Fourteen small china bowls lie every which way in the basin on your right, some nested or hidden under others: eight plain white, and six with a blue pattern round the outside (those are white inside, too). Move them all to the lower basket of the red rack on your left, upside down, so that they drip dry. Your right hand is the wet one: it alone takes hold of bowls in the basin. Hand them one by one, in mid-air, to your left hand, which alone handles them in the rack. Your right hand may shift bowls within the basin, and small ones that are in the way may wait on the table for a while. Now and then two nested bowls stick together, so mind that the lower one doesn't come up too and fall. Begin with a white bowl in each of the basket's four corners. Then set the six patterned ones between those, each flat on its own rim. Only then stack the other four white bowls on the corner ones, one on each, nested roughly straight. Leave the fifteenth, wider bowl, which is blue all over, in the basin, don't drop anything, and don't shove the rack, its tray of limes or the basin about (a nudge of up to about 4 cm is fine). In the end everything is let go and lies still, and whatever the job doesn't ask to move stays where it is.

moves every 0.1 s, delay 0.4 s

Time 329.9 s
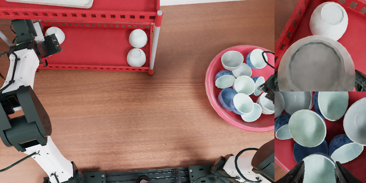C571 R607684318489596527571526434035 L408699370487583554594493535079

L499509499497500500490
L499508499
L500506499
L500503500
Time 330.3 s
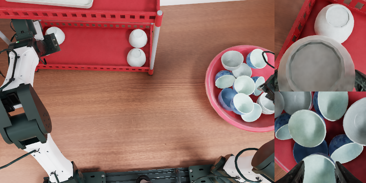C571 R607684318489596526571526434035 L406699370484583553594497534079

hold
hold
hold
hold
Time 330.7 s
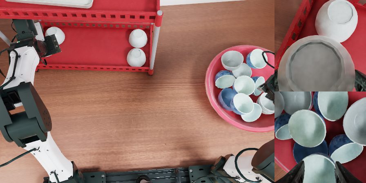C571 R607684318489596526571526434035 L406701370484584551594498534079

R500530506501499504500 L502518495498499499490
R500559512502498508500 L503535491497498498490
R491562509499498510500 L503542490497498498490
R480547501496498511500 L505547485495497497490
R482525504499498506500 L504537487495498497490
R484521506500499503500 L503527489497498498490
R483526503499499503500 L502517492498498498490
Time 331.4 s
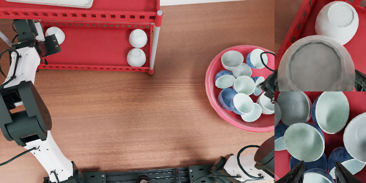C571 R610694321488595529570529435035 L405704371483584552594498534079

R483528500497499504500 L503513491498498498490
R486521498497499504500 L502506496499499499490
R488515497498499503500 L500500500501500500490
R497505499500498500500
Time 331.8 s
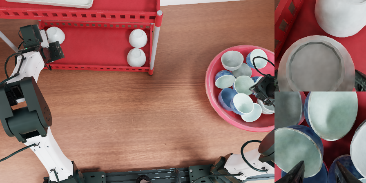C571 R608702323485595528569531434035 L406713370484585550594498534079

R505500500501498497500
R504500500500498497465 L501500500501500500514
R502500501500498498465 L501500500501499500512
R502500501501498498487 L501501499500499500510
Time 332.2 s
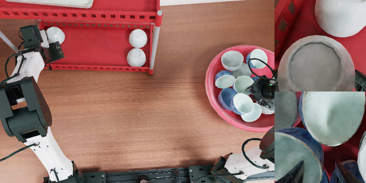C571 R607707324484595527568531433035 L406713370484585550594498534079

L500502497
L500502497
R500500501501498499496 L501502497
L499490493
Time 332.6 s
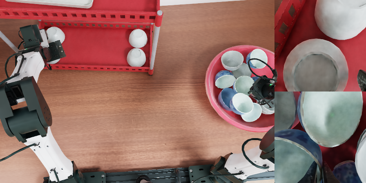C571 R608707324485595527569529433005 L406712370483584551594498534090

L497478488499497500500
L509474481
L518467478502499500500
L522470472
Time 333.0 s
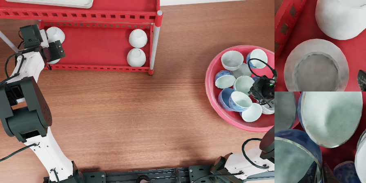C571 R608707324485595527569529434005 L405712370483584551594498534090

L525476470502501500500
L518485478
L509490488
R498483503501500500496 L504493496
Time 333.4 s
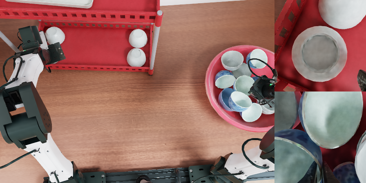C571 R608707324486595527570529435005 L407709365482586549593499536090

R498465506503500499496 L503494497
R500460504502500499496 L503492498
R503461503503500498495 L503492498
R503472503503500498496 L503492499
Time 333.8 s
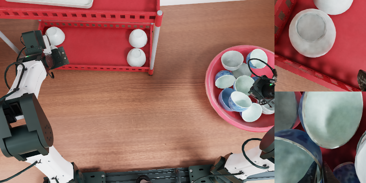C571 R608707324486595527570529435005 L412705358483585549594499535090

R502482503503500498496 L502494500
R502487503 L501498500
R502487503
R502487503
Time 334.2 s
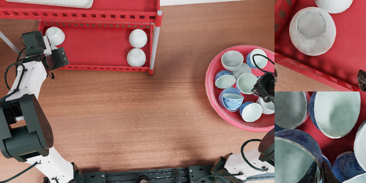C571 R608699324484595526570529434005 L412704358483585549594498535090

R502487503
R502489503
R501492502
R500497500
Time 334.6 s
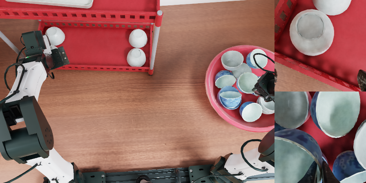C571 R608698324485595526570529435005 L413703358483585550594498535090

hold
hold
hold
R463489508514494501496 L542485489509503480500
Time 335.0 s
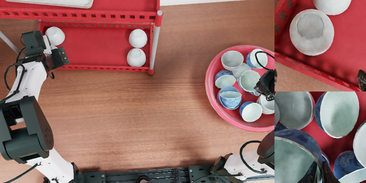C571 R608695324486595528570529435005 L413703358483585550594498535090

R427478515528488501496 L583469478519505460500
R397475513539479507496 L607457473520507447507
R386481507541474514496 L611451475517509442507
R394493500534471519496 L602461474507511444500
R399499496527469521496 L595470471499513446500
R404498495523467521496 L590471471493516449500
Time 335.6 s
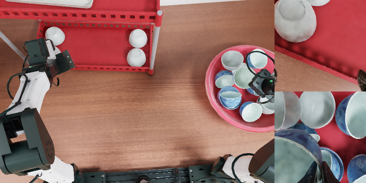C571 R598689328489588547578537449005 L426699352498580560592478532092

R406497492521465520496 L587468469490518452500
R410501489517464519496 L585466468486521455500
R414508488512463518496 L584466466483523457500
R429518488504467514496 L582468467479526461500
